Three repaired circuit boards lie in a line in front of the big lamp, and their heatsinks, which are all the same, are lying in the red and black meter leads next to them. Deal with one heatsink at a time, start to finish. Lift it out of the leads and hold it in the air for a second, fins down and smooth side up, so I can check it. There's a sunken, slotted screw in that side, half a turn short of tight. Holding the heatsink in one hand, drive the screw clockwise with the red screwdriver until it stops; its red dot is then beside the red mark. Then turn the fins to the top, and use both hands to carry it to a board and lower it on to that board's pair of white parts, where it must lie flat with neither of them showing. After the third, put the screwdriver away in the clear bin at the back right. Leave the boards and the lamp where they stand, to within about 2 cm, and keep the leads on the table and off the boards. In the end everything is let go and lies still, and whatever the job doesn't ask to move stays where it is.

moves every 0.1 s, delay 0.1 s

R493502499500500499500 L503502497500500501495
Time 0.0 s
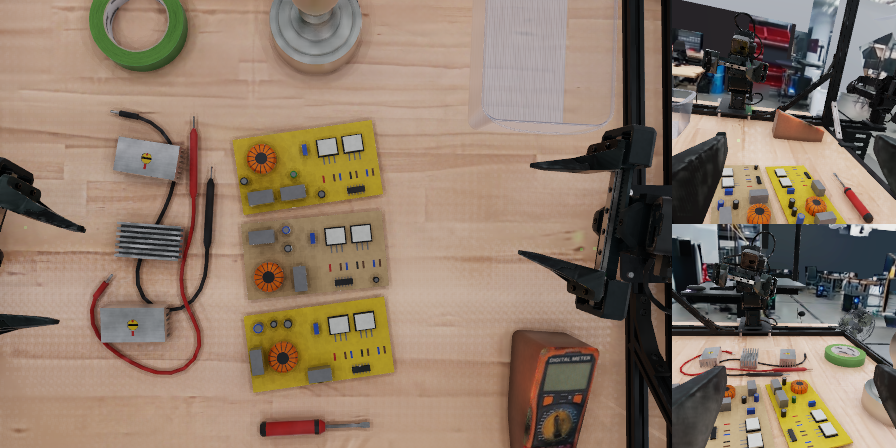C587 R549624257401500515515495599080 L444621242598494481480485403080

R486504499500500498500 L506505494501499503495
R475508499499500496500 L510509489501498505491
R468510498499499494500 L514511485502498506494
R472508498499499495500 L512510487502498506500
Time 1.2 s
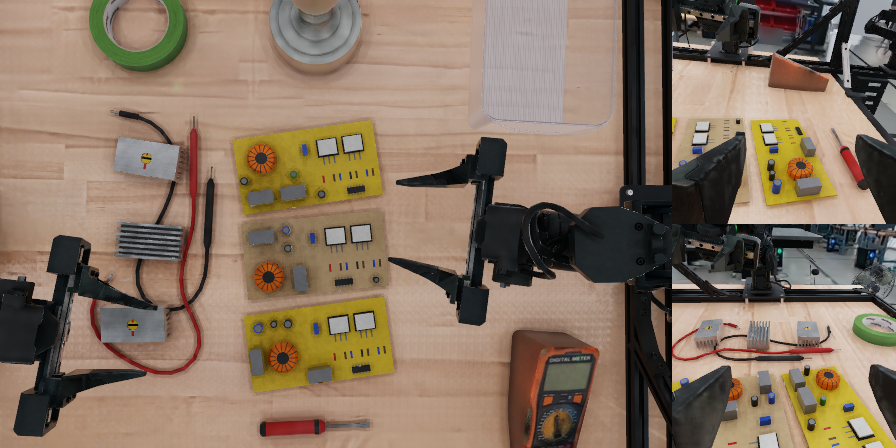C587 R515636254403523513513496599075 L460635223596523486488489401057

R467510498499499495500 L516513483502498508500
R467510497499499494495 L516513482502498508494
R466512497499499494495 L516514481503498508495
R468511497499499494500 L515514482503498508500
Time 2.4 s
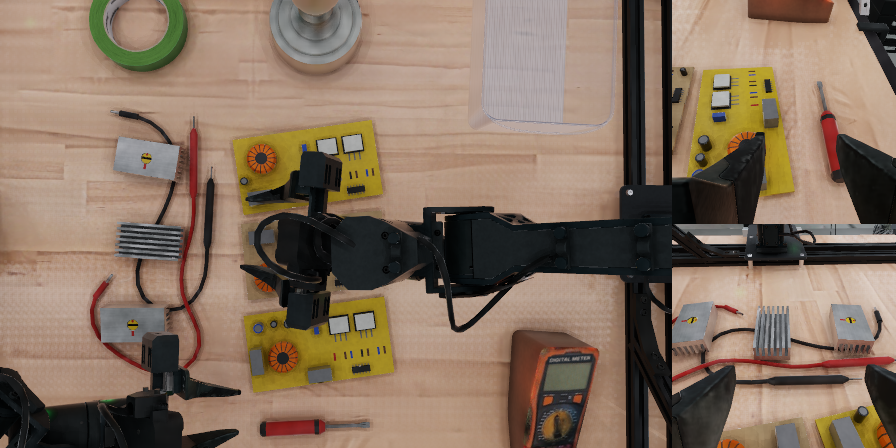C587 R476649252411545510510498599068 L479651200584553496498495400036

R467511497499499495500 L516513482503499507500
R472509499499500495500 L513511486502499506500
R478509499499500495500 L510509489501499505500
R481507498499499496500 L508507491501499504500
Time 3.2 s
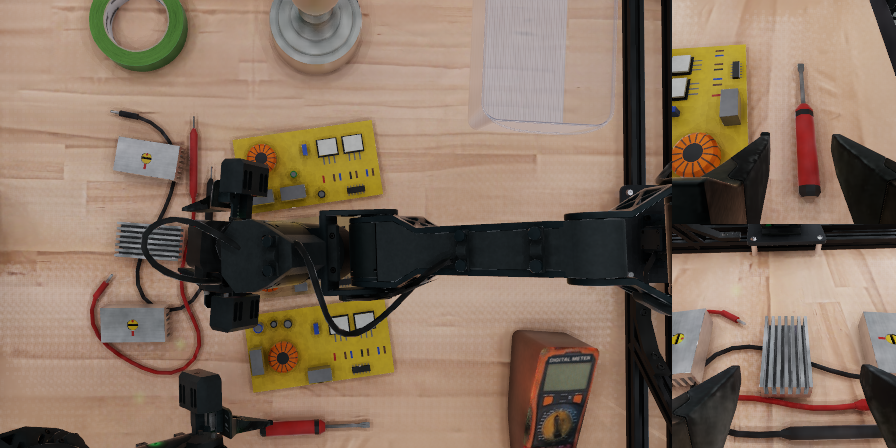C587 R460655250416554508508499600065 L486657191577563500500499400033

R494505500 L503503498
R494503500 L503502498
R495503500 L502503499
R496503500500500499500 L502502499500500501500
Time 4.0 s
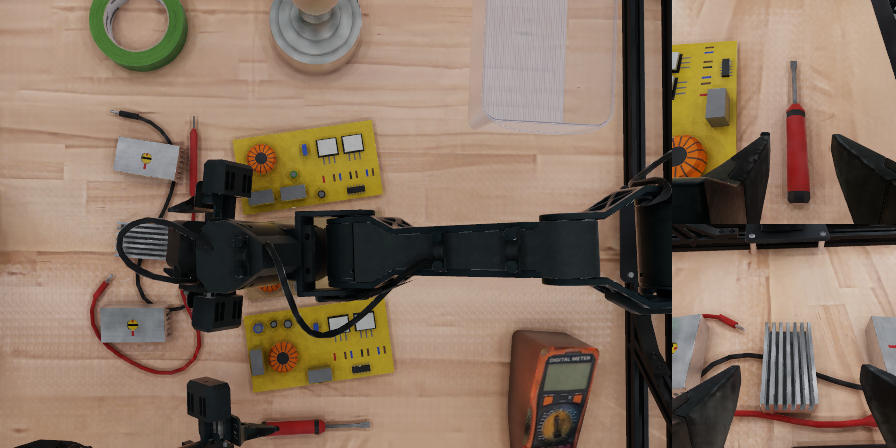C587 R456656250418556507509500600065 L487659189576565501501500400033

hold
hold
hold
hold
hold
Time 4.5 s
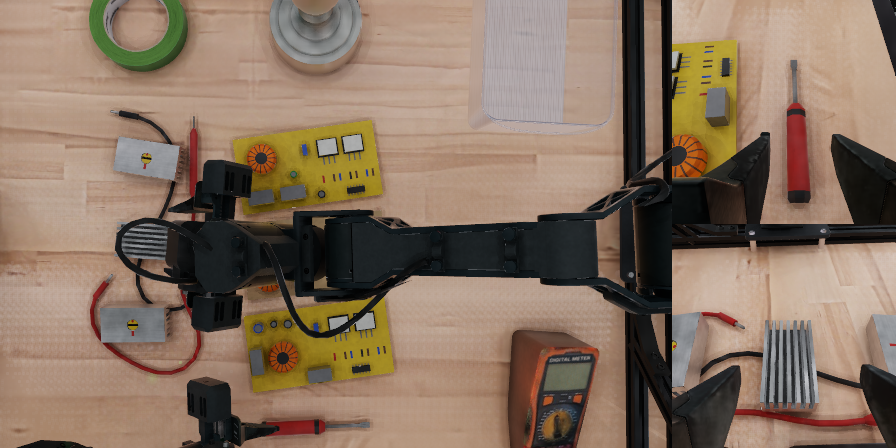C587 R456657250418556507509500600065 L487659189576565501501500400033

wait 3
R494506500 L506506499
R488512499500500501500 L513513500
R484517498 L517519499
R485519498500500502500 L517519499
R486515498 L515517498
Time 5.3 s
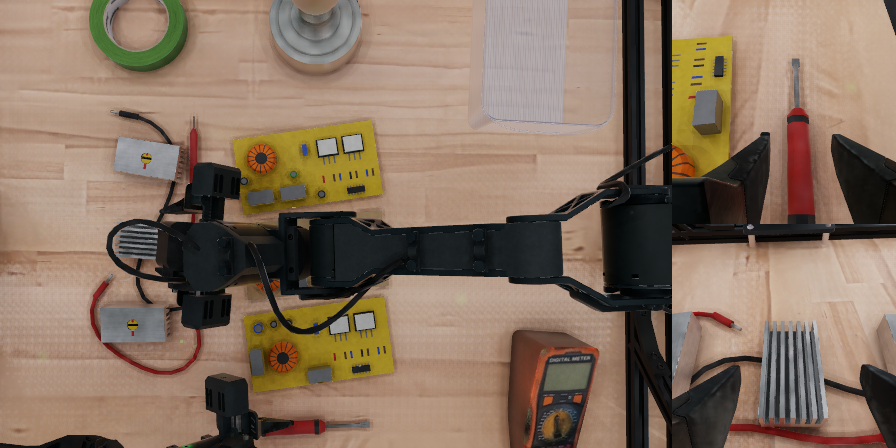C587 R451663250417555507509500600065 L493666189576565502502500400033

R490512499 L511514498
R493509499500499500493 L508511499500500500495
R495508499500499501493 L505510500500500500495
R496507500 L504509500
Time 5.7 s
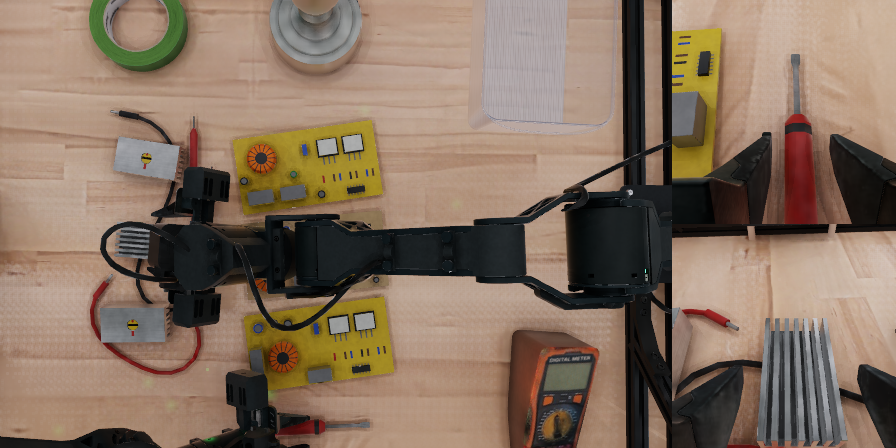C587 R448668249417555507508500600059 L496671189576565502502501400029

R497507500 L504506500
R497505500 L503504499
R498505499 L503505500
R499504500 L502504499
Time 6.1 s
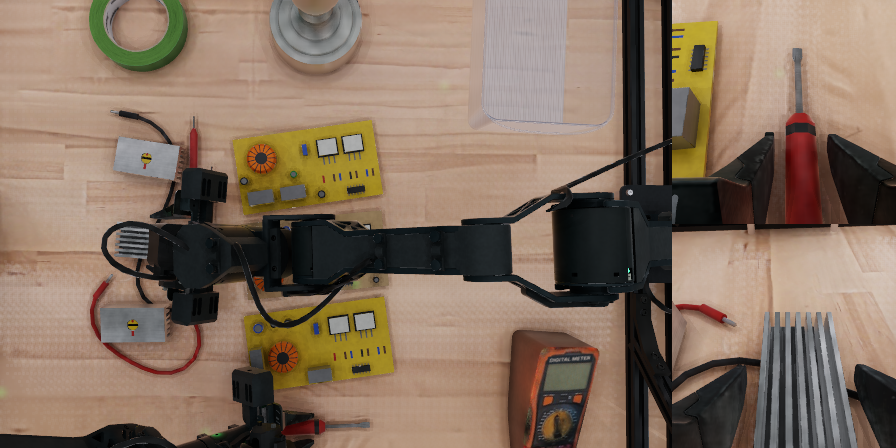C587 R447670249416554507508500600058 L498673189576565502502500400028

R499503499 L502503499
R498503499 L502503499
R499504500 L501504499
R499502500500500500460 L500503499500501501472
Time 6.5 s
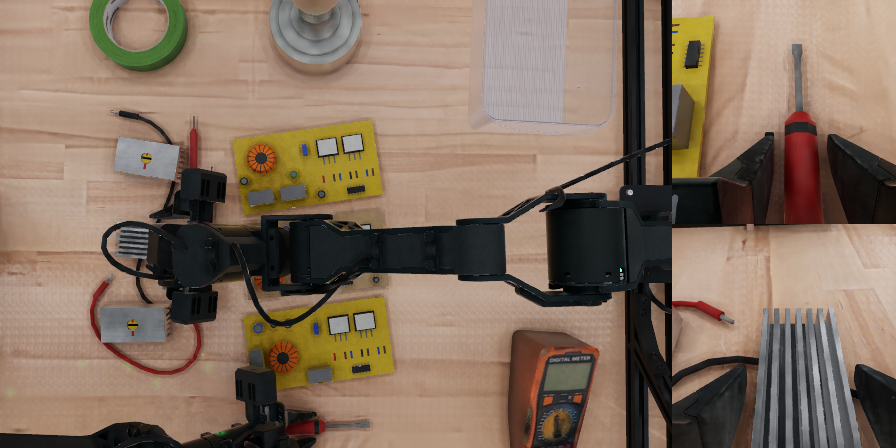C587 R446672249416554507508500600058 L498675189576565502502500400028

R500501499501500500460 L501500500500500500472
R500500500500500500460 L500499499500500500484
R500500500500500500460 L500501500500500500484
R500500500500500500460 L500501500500500500484
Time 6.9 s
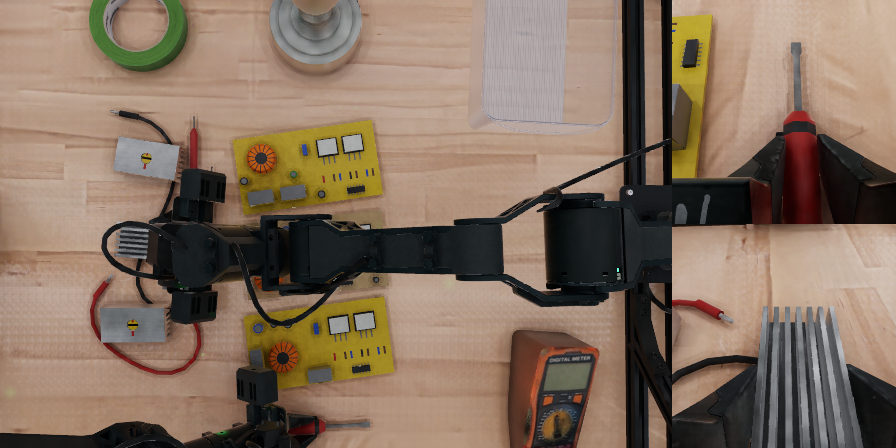C587 R446672250416554507508500600044 L498675189575566502502501400017

R500500499500500499460
hold
hold
hold
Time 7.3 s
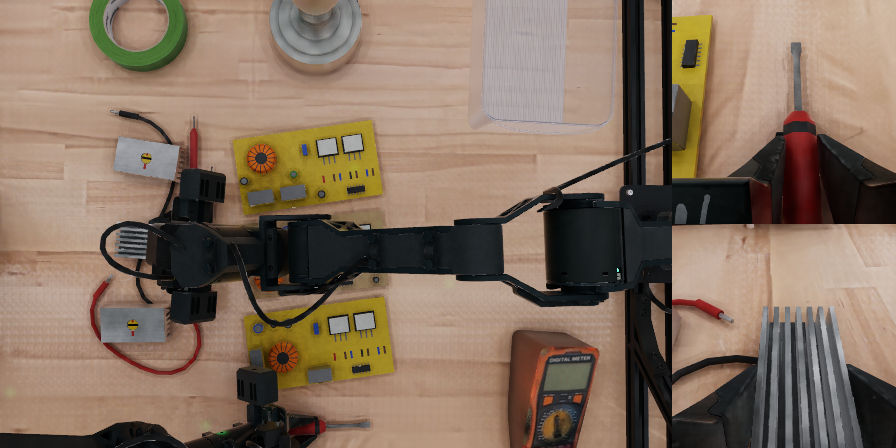C587 R446672249417555507508500600044 L498675189576565502502500400017

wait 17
R500494500 L500496500
R501488500 L500491500
R503474498502499504490 L497481500
R505464497503498507490 L496473499499500501490
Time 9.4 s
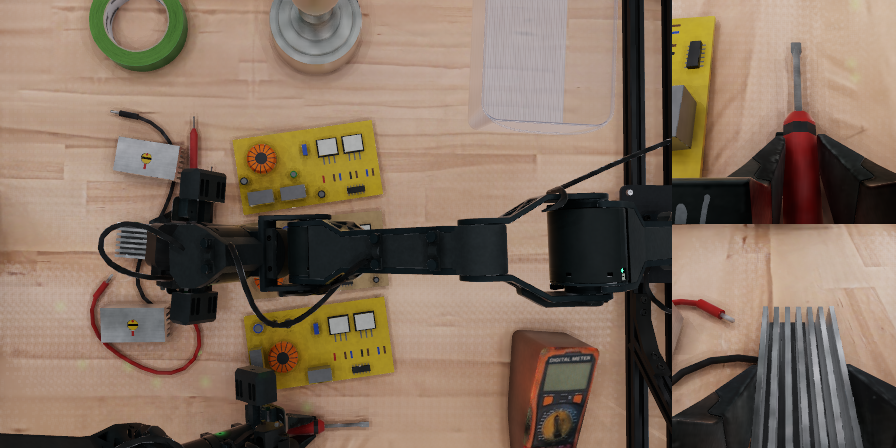C587 R447668249416555507508500600044 L498672189575566502502501400017

R508461495504497512490 L489474499499500503490
R511462496506497515490 L483477500499500503490
R508476496504498511490 L486486499
R508475496504497511490 L485487499500501503490
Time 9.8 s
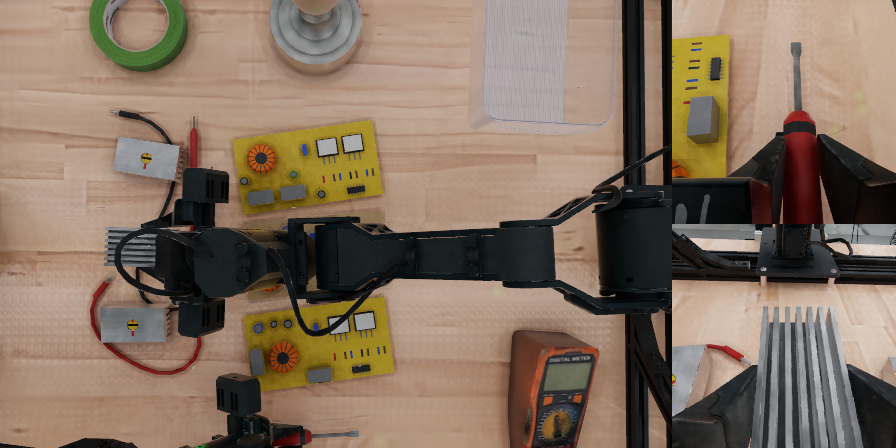C587 R449654247408539506504494600044 L492663189573569501501501400017

R510469495505496514490 L480486500500500505490
R508475496504497511490 L484489500499500503490
R508472495505498512490 L482489499499500503490
R511468494506497514490 L478487499499500504490
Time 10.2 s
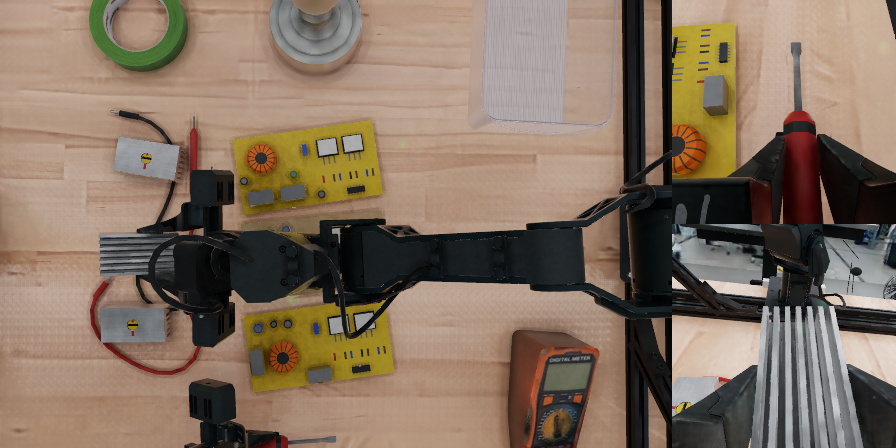C587 R452645246403525504501489599044 L486659189569572501501501400017

R508476495504497511490 L483489499500500504490
R508473496504497512490 L483490500500500504490
R511468494505497514490 L480486500499500504490
R509474495504498511490 L483488500499500503490
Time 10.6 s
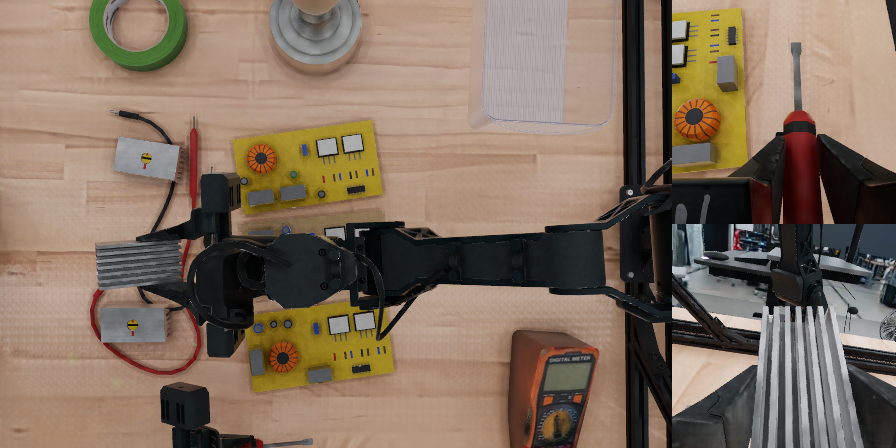C587 R455633244400506500499482598044 L477654189564577502501501400017

R509472496505497512490 L483488499499500503490
R511469495506496514490 L479487500500500504490
R509475495504497511490 L483489499500500503490
R509472496504498512490 L484489499499500503490
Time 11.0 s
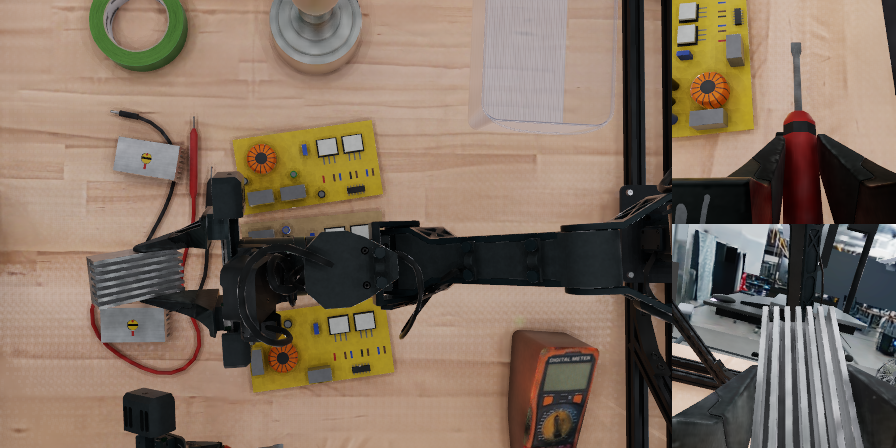C587 R458621242401489495498475597044 L470650189560580502502501400017

R511469495505497514490 L481487499499500504490
R509474496504497512490 L485490499499501503490
R509473495505497512490 L491493499499500502490
R510473494505497513490 L494494499
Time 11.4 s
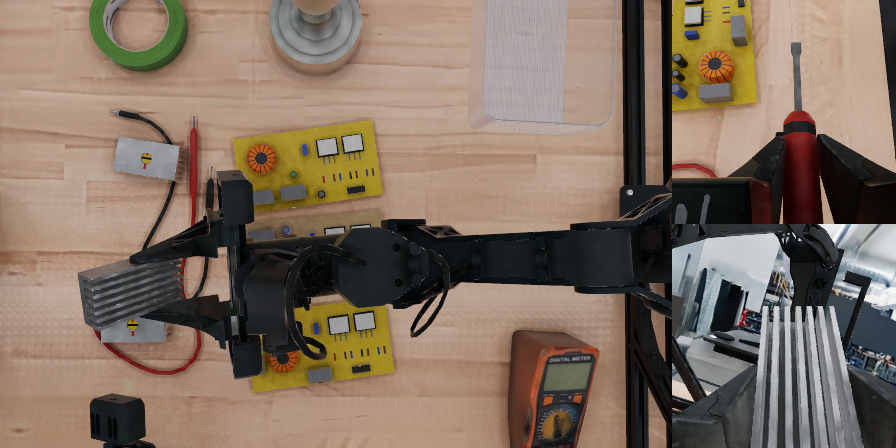C587 R461612240404475490498470595044 L464647189557582502502501400017

R509475496504497511490 L495495499
R508477496504498510490 L498497499
R507480496503498509490 L500498499
R506482497503498508490
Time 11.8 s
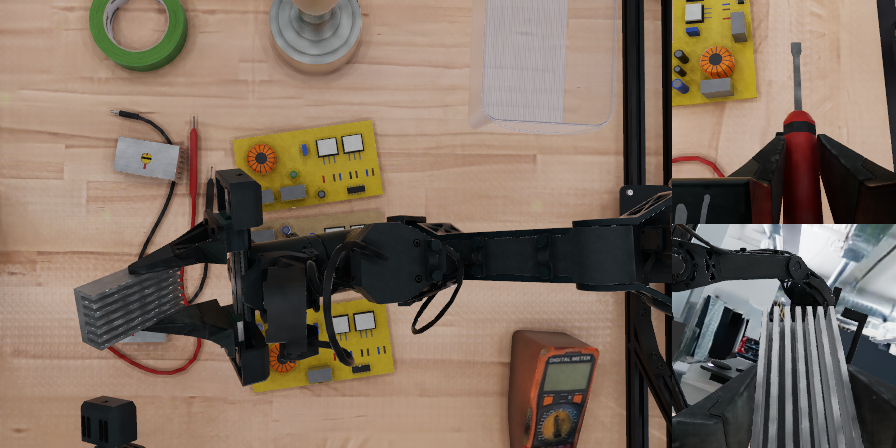C587 R464602238409461485500464593044 L463646189556583502501501400017

R505485498502499506490 L501498499
R504488498502499505490
R503492499501499504490
R503492499501499503490 L500498499
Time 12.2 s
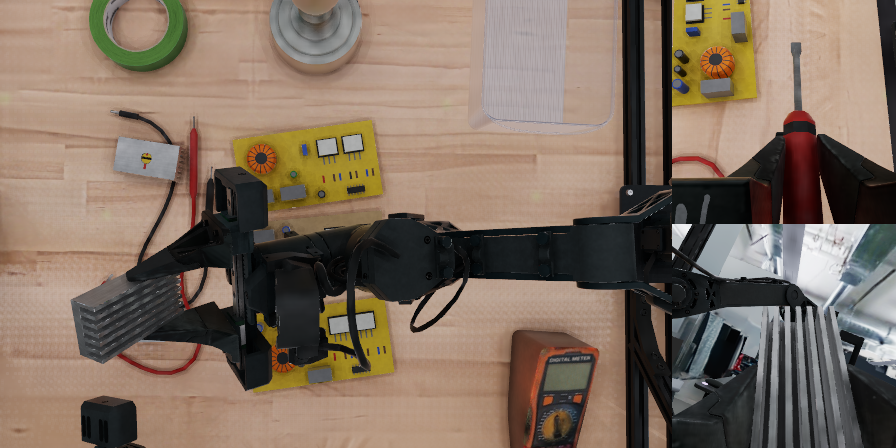C587 R465598237412456483501462592044 L463646189556583501501501400017

R503493499501499503490
R502493499501499503490
R502493499
R502493499501500502490
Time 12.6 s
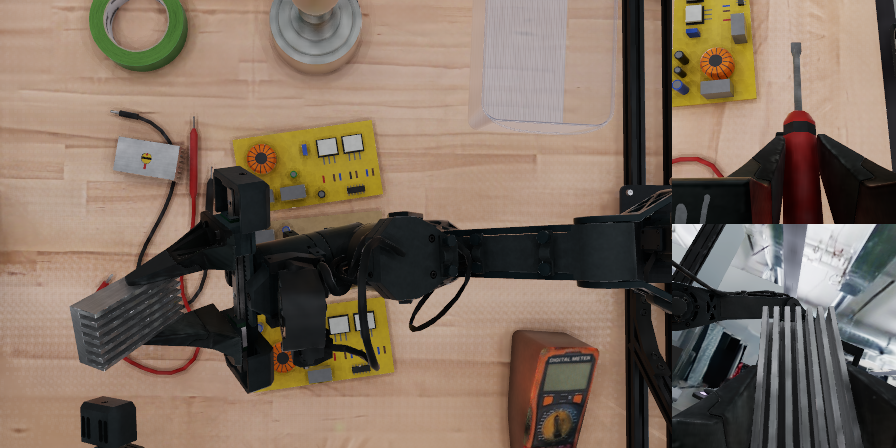C587 R466596237414453481501461592044 L463646189557582501501501400017

R503494499501500503490
R502496499
R501497499515509505490
R500498500529518507490
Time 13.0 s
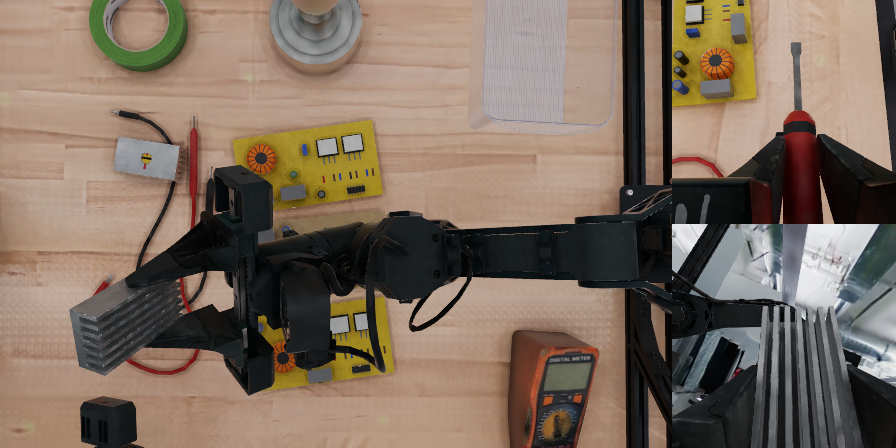C587 R466595237415451481505456589044 L463646189557582501501501400017

R500499500541526510490
R500499500545530512490
R501497500547531513490
R501498501548531512490
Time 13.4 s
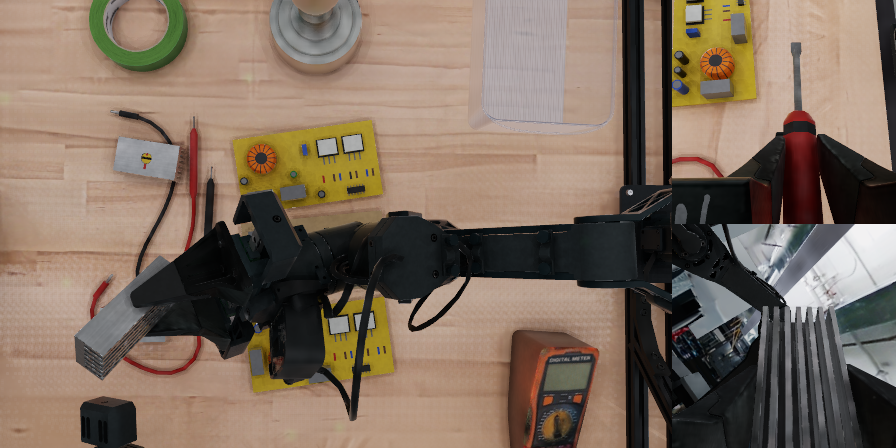C587 R466595237415451480540416536044 L463646189557582501502501400017

R500500500547531512490
R501499499548531512490
R501498499548531512490
R501499501548531512490
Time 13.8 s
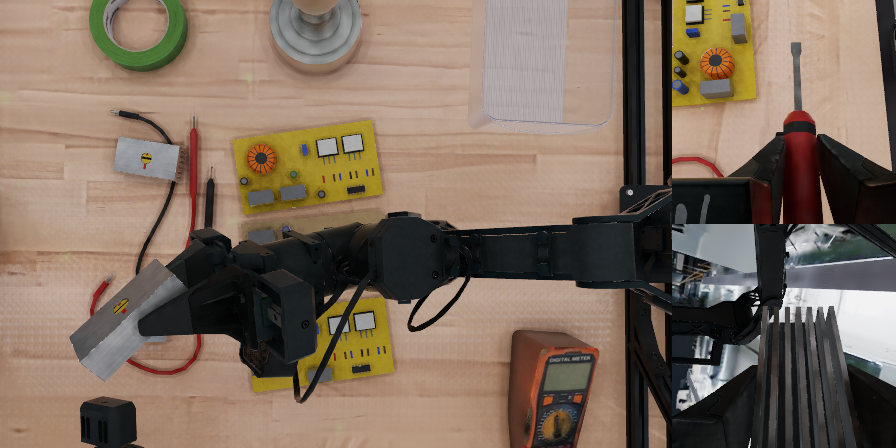C587 R466595236415451480553425459044 L463646189557582501502501400017

R500499500548530512490
R500499499548531512490
R500499501543528511490
R501498500538524510490
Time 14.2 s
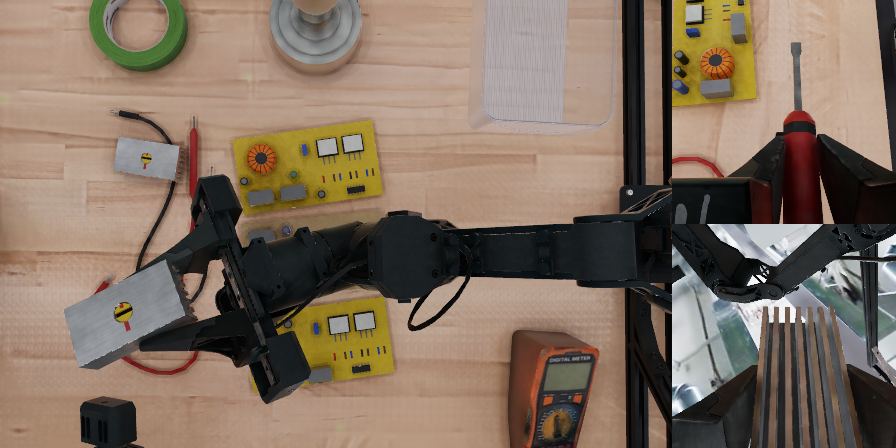C587 R466595236415451480533481408044 L463646189557582501502501400017

R501499500520513506490
R500499499507505502490
hold
hold
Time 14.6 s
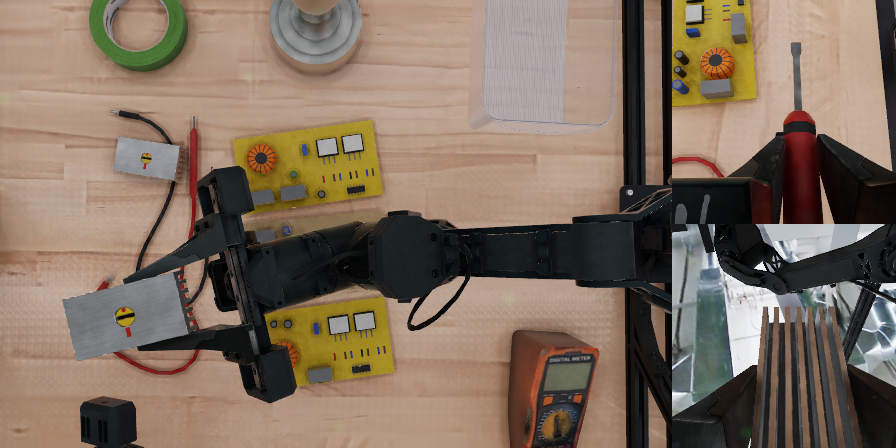C587 R466595236415451480524499403044 L463646189557582501502501400017

R501498500
R501498500
hold
hold
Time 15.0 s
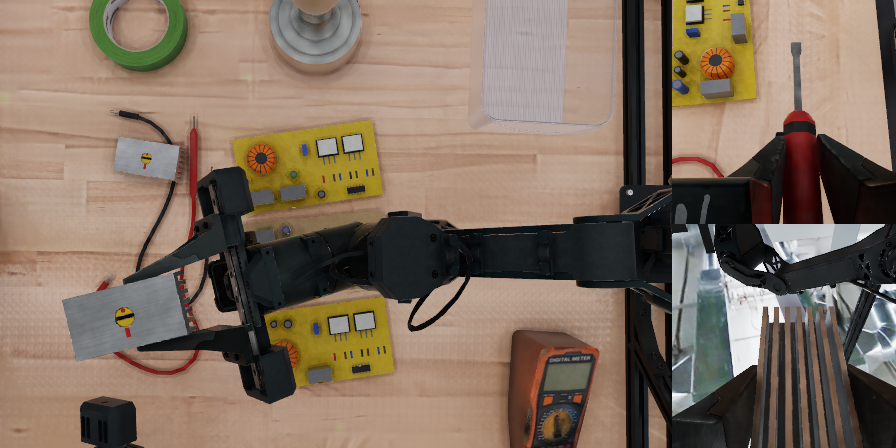C587 R466595236415451480524499403044 L463646189557582501502501400017

hold
L499500502497499501490
L498500501495499502490
L496500503490497502490
L493500503486496502490
L492499503483495502490
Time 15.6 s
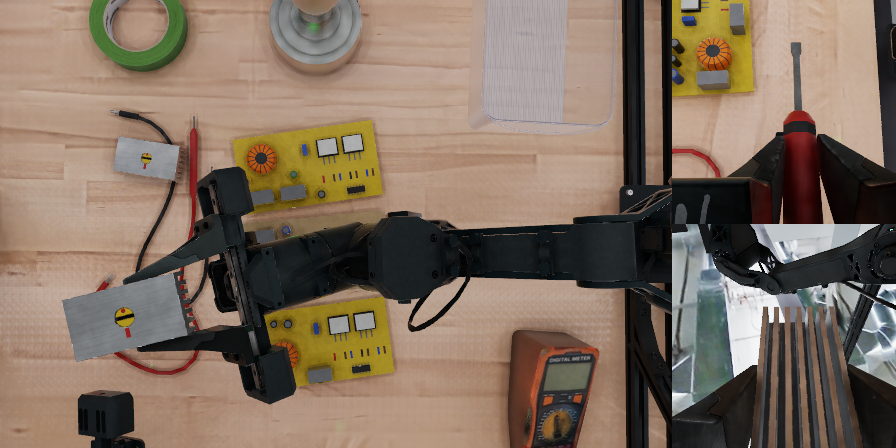C587 R466595236415451480524499403044 L461646190555584493506488401017

L492500504482495502490
L491500504482495503490
L491500504482495503490
L492499504482495503490
